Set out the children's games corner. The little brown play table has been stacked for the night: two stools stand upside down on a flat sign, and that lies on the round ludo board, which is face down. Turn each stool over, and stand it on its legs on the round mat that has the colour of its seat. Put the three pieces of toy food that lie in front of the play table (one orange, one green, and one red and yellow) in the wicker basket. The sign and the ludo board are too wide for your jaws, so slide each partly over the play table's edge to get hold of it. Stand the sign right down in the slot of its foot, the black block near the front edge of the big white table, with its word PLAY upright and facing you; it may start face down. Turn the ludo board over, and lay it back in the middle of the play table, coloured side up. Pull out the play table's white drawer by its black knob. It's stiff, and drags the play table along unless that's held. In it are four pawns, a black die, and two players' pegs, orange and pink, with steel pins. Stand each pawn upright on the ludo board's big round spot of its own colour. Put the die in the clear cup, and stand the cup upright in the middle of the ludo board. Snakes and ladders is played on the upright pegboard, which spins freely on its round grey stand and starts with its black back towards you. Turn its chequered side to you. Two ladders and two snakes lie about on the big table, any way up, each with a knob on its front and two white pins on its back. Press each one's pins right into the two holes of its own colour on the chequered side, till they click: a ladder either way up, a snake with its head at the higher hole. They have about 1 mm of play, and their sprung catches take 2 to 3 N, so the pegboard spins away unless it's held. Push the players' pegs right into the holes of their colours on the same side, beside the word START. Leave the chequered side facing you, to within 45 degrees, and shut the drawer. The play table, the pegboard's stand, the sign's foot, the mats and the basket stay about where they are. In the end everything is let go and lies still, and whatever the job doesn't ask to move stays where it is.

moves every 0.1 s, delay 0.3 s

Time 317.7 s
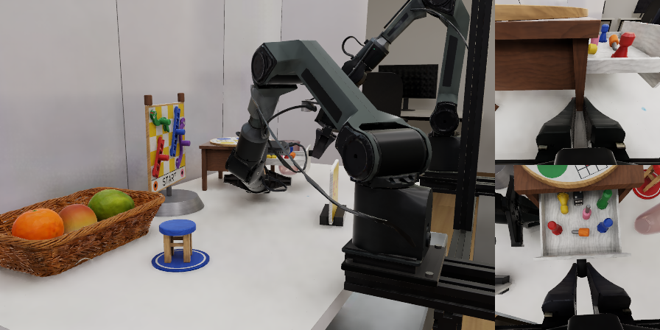C510 R544552545462592507521501598016 L509569534519541589598500479011

R519503496499498495490 L497500499
R517503496499498495490 L497500499
R515503496499498495490 L497500499
R515503496499498495490 L497500499
R515503496499498495490 L498500499
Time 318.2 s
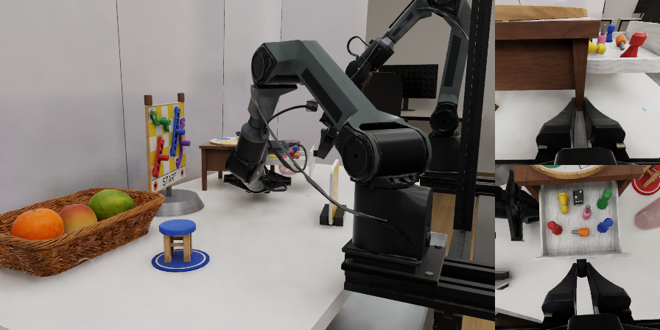C510 R547552545462592507521501598016 L509569534519541589598500479011

R515503496499498495490 L498500499
R513503497499498495490 L498500500
R510502498499498496490 L498500500
R508503498499499496490
R506503498499499496490
R505503498499499497490
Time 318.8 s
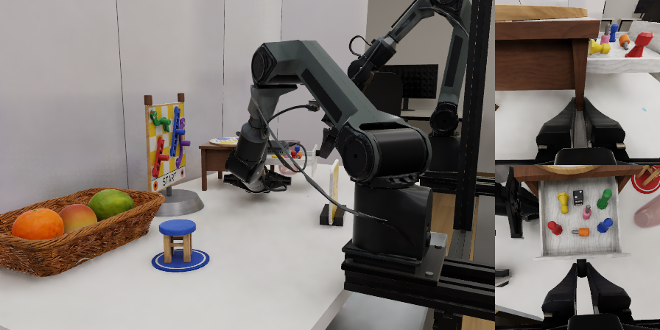C510 R548552545462592507521501598016 L509569534519541589598500479011

R505503498
R504503498
R503503498
R502502498
R501502499
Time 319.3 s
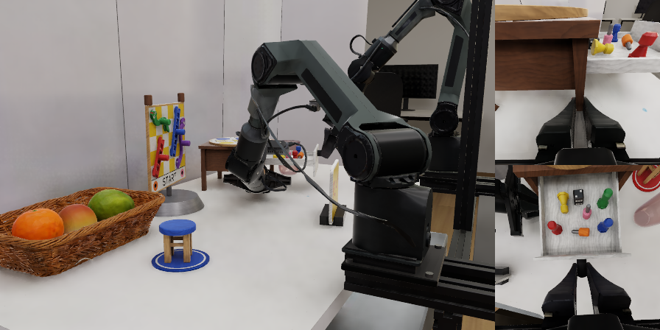C510 R549552544463593507520501598016 L508569534519541589598500480011

R501502499
R501501499
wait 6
R501501499500500499525 L499500499500500500530
R500501499500500500525 L499500499500500500530
R498500500501500501519 L502500500500500500522
R486494505502503507500 L515498504501503499500
R483492507502504508500 L520498505501504498500
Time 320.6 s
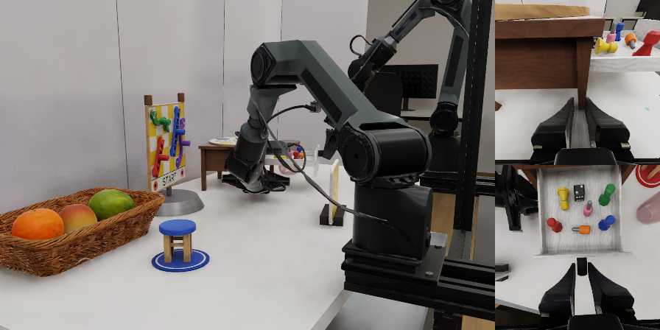C510 R552553543468595505519501598029 L506570533517542589598501481026

R486492506502503507500 L518498504501503498500
R489494504501503505500 L516498504501503498500
R493496502500502503500 L513498503501503499500
R496497501 L508499501
R498498500 L504499500
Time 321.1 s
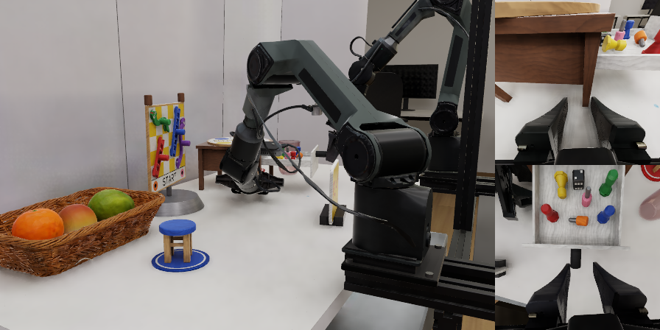C510 R552553544468594506518500598039 L504570533515542590598502483039

R500499499 L502499500
R501486499 L499495488
R503472499 L495490476500500500500
R498463500501500503540 L488483468499497503500
R493461501501500505540 L479478466499494505500
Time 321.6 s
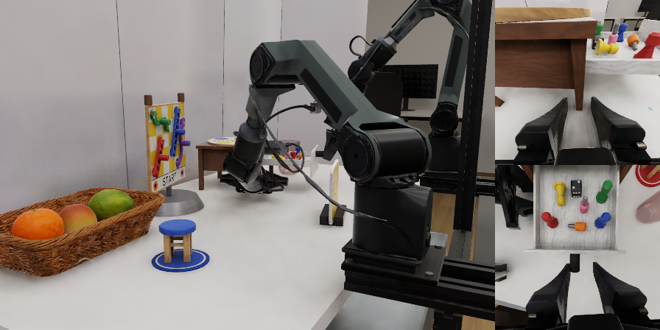C510 R551552544466594506519500598039 L506569533517541590598501481039

R481463504503500511526 L469472466498488508500
R471464506504501515507 L463469467497484510500
R466468506504501517500 L462471468496483510500
R463470507504502518500 L463475469495483509500
R464472507504502518500 L466478469495484508500
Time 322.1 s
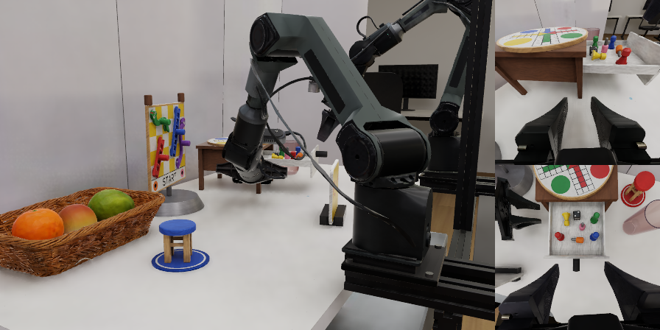C510 R546539545458590508520501598079 L503560522510542590599504487039

R476482505503501512500 L469480467494485507500
R488492502501501506500 L471481466493485507500
R496499500 L472481464493485506500
R498501499 L480489474495490505500
L482490472495490504500
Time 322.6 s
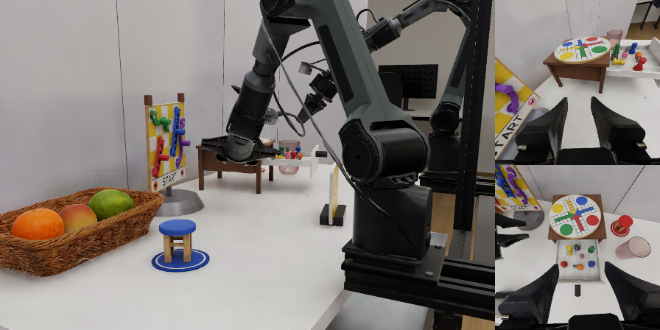C510 R533528548440579514522499598080 L491547511486546588598516507039

L482488467494489503500
L480484461493487503500
L483489471495490502500
L486490469495490501500
L487490465494490501500
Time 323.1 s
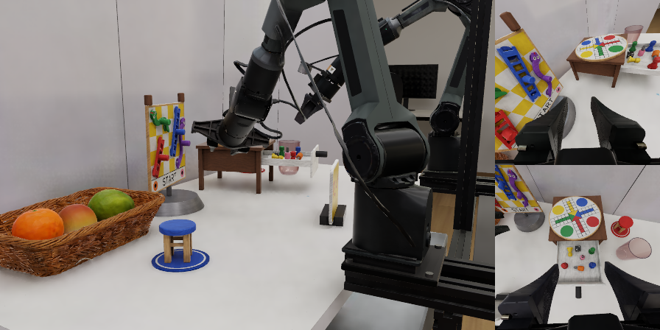C510 R533528548439578514523500597080 L484539500471549582595523520039

L487487458494488501500
L489492469495491500500
L492492468495492499500
L493491464495491498500
L493488457495490498500
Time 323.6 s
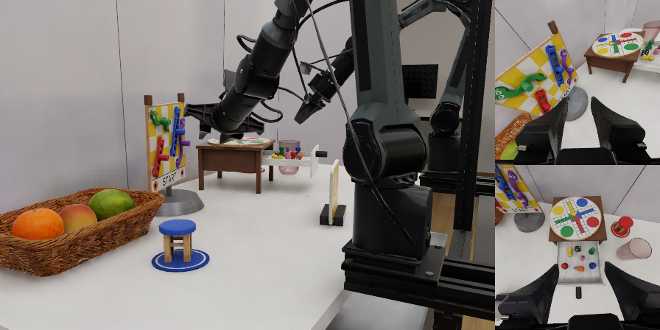C510 R533528548439578514523500597080 L479531488458551575591527532039

L494493467496492498500
L497496470496493498500
L499496469496493497500
L501493462497492497500
L502491457497491496500
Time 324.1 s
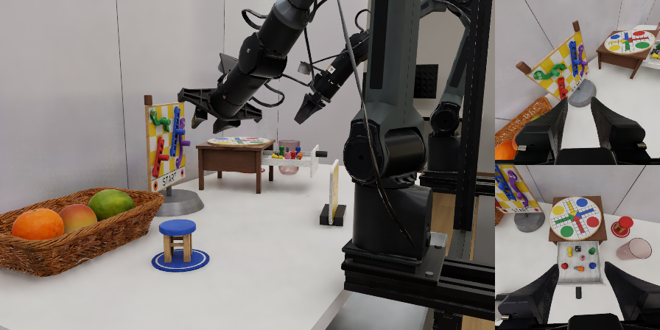C510 R533528548439578514523500597080 L477525476452553569587527540039

L503490455497490495500
L502495467497493496500
L502497470498493496500
L503498469498493495500
L507495462499491494500
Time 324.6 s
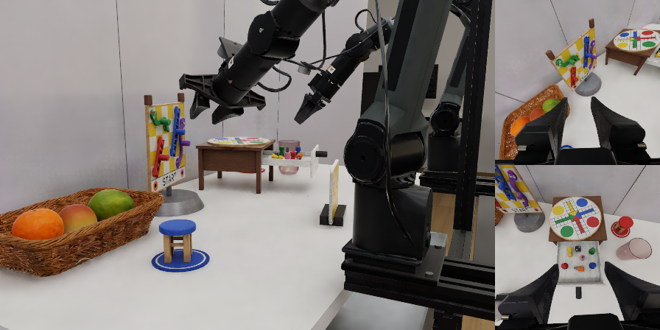C510 R533528548439578514523500597080 L478518462446556563583525550039

L510494458500491494500
L512494457501491494500
L509498469500494495500
L512498471501494495500
L516496468503494494500
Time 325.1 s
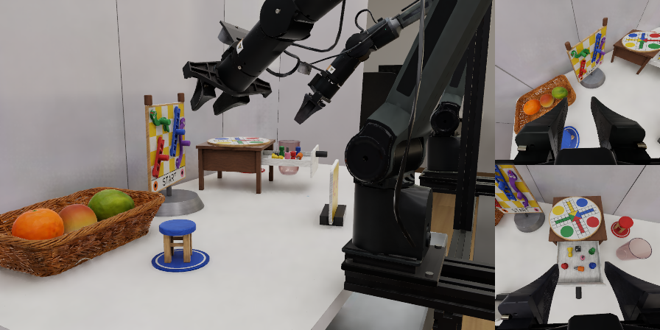C510 R533528548439578514523500597080 L480513448442557557578520559039

L518495466504493494500
L515498474503496495500
L514499480503496495500
L514499483503497496500
L513500484504497496500
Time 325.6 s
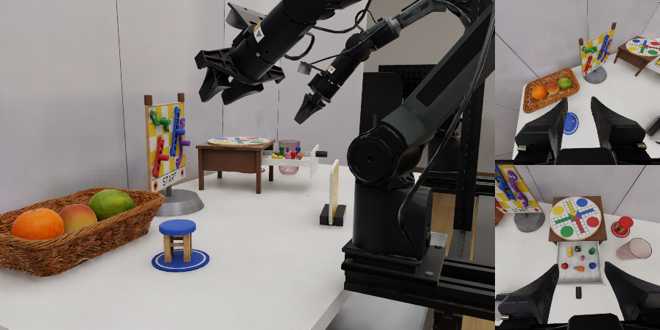C510 R533528548439578514523500597080 L485509436439557555573513567039

L511501486503498496500
L510502489502499497500
L509502492502499497500
L508502493501499497500
L507502493501500497500
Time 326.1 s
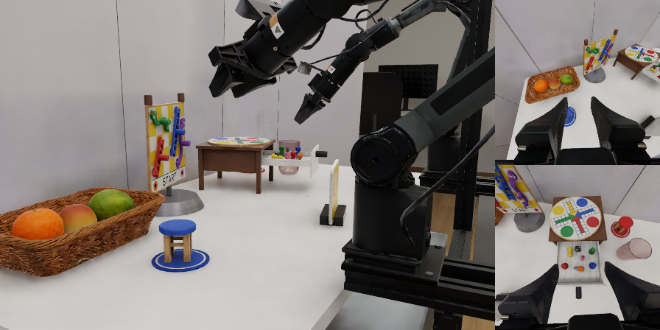C510 R533528548439578514523500597080 L490506429438555556569505572039

L507502493501500497500
L507502495
L506503497
L504504499
L502505500
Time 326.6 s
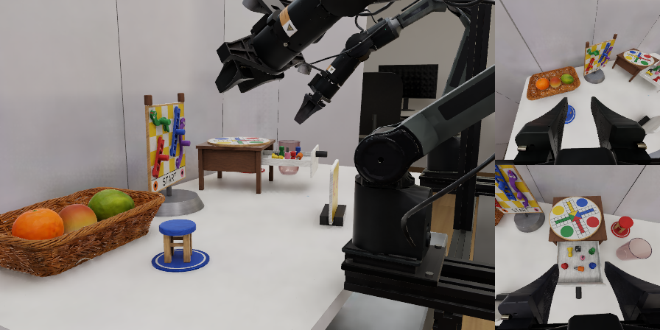C510 R533528548439578514523500597080 L493504425437553557568502574039

L502505500
L502505500
L502505500
L502504500
L501503500
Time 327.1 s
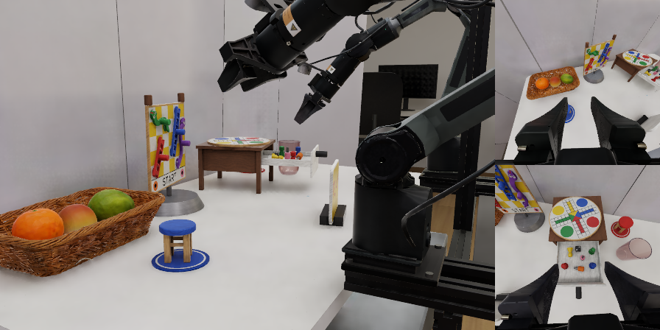C510 R533528548439578514523500597080 L493504425437553557568501574039

hold
hold
hold
hold
R502503504500494499500
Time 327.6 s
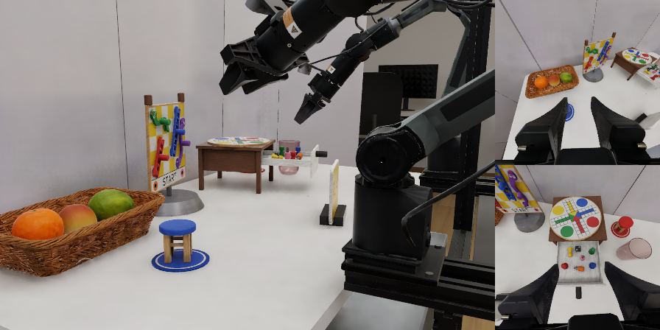C510 R533528548439578514523500597080 L494505425438554557568501573039

R503506507501489498500
R504509509502483496460
R505511508501481495460
R505512507501478495467
R506512507500476495486
R506512507500475495495
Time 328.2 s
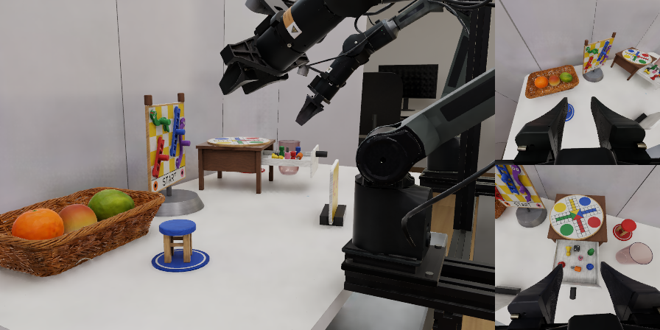C510 R533530550439579508512499599056 L494505425438554557568501573039

R506511507500475495500
R505508503500482496500
R505507502499484497500
R505507503499485497500
R506507503499484497500
